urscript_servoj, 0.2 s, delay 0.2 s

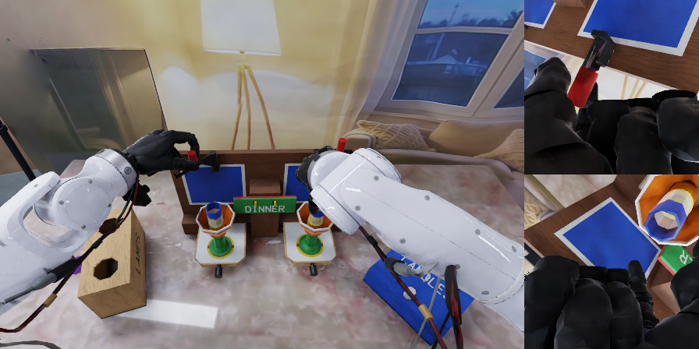R joints -37 -51 30 -112 -67 15 67, 498 -116 260, 0 0 -100, -100 4 0, 50, tips -27 -119 183, -23 -183 187, -18 -134 104, -4 -136 98, 14 -135 95. L joints 69 -38 -65 -109 11 12 -9, 532 144 328, 15 -95 -27, 99 15 -1, 18, tips 15 140 192, 13 169 181, 1 131 108, 14 131 99, 30 132 94. Camera 84 -9 723, 71 2 -70, 3 -100 0
servoj([-0.6531, -0.8835, 0.5318, -1.9590, -1.1687, 0.2606, 1.1609]) # right
rq_move(121) # right
set_thumb([-0.027, -0.119, 0.183]) # right
set_index([-0.023, -0.183, 0.187]) # right
set_middle([-0.018, -0.134, 0.104]) # right
set_ring([-0.004, -0.136, 0.098]) # right
set_little([0.014, -0.135, 0.095]) # right
servoj([1.2045, -0.6597, -1.1269, -1.9000, 0.1968, 0.2106, -0.1625]) # left
rq_move(207) # left
set_thumb([0.015, 0.140, 0.192]) # left
set_index([0.013, 0.169, 0.181]) # left
set_middle([0.001, 0.131, 0.108]) # left
set_ring([0.014, 0.131, 0.099]) # left
set_little([0.030, 0.132, 0.094]) # left

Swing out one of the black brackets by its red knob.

rq_move(116) # right
set_index([-0.022, -0.183, 0.187]) # right
servoj([1.2386, -0.7031, -1.1022, -2.0288, 0.2641, 0.4414, -0.1090]) # left
rq_move(232) # left
set_thumb([0.018, 0.143, 0.190]) # left
set_index([0.014, 0.166, 0.179]) # left
